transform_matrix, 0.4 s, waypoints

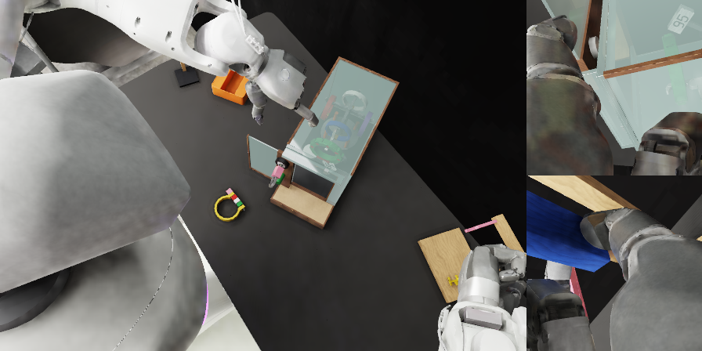R 596 -415 267, 91 -37 -21, -37 -93 0, 13, tips -45 -81 192, -42 -101 191, -23 -75 100, -5 -78 94, 15 -85 83. L 476 84 263, 12 2 -99, 72 -69 7, 93, tips -56 48 198, -57 156 196, -17 76 102, 2 79 96, 21 80 84. Camera 180 -208 948, 24 29 -93, 77 -64 0
right matrix: 0.192 -0.375 0.907 0.596 -0.076 -0.927 -0.367 -0.415 0.978 0.001 -0.207 0.267; gripper: 0.013; thumb: -0.045 -0.081 0.192; index: -0.042 -0.101 0.191; middle: -0.023 -0.075 0.100; ring: -0.005 -0.078 0.094; little: 0.015 -0.085 0.083
left matrix: 0.680 0.724 0.116 0.476 0.727 -0.686 0.022 0.084 0.096 0.069 -0.993 0.263; gripper: 0.093; thumb: -0.056 0.048 0.198; index: -0.057 0.156 0.196; middle: -0.017 0.076 0.102; ring: 0.002 0.079 0.096; little: 0.021 0.080 0.084

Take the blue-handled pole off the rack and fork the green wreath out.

right matrix: 0.192 -0.375 0.907 0.589 -0.076 -0.927 -0.367 -0.412 0.978 0.001 -0.207 0.277; gripper: 0.000
left matrix: 0.679 0.725 0.117 0.476 0.728 -0.685 0.022 0.084 0.096 0.071 -0.993 0.263; gripper: 0.095; index: -0.057 0.155 0.196
